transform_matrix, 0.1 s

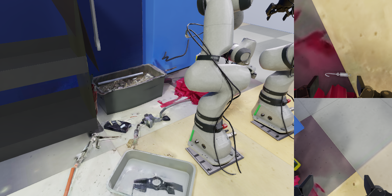R 285 -485 456, 40 -25 -88, -55 -84 -1, 89. L 252 -207 33, 3 11 -99, -95 31 1, 69. Camera -510 787 724, 75 -38 -54, -45 -89 0
right matrix: 0.739 -0.545 0.396 0.285 -0.484 -0.838 -0.252 -0.485 0.469 -0.005 -0.883 0.456; gripper: 0.089
left matrix: -0.312 -0.950 0.030 0.252 -0.943 0.313 0.109 -0.207 -0.113 0.006 -0.994 0.033; gripper: 0.069

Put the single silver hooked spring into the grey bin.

right matrix: 0.739 -0.544 0.397 0.285 -0.483 -0.839 -0.251 -0.485 0.470 -0.007 -0.883 0.455
left matrix: -0.311 -0.950 0.035 0.253 -0.944 0.313 0.108 -0.207 -0.113 0.000 -0.994 0.016; gripper: 0.070
